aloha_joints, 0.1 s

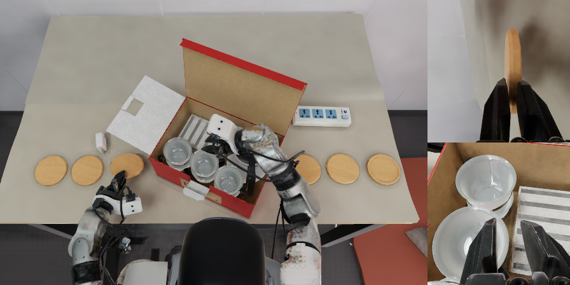R joints -66 -21 26 8 14 58 59, 336 51 140, 15 77 -62, 98 -20 -1, 21. L joints 20 39 27 -10 43 -26 -23, 269 281 58, 91 -13 -40, -39 6 -92, 7. Camera -6 5 876, 43 4 -90, 6 -100 -1
[0.350, 0.688, 0.476, -0.178, 0.746, -0.457, -0.409, 0.08, -1.150, -0.365, 0.454, 0.137, 0.240, 1.020, 1.023, 0.25]

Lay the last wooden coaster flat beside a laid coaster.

[0.344, 0.682, 0.459, -0.151, 0.768, -0.465, -0.380, 0.00, -1.150, -0.365, 0.454, 0.137, 0.240, 1.020, 1.023, 0.23]
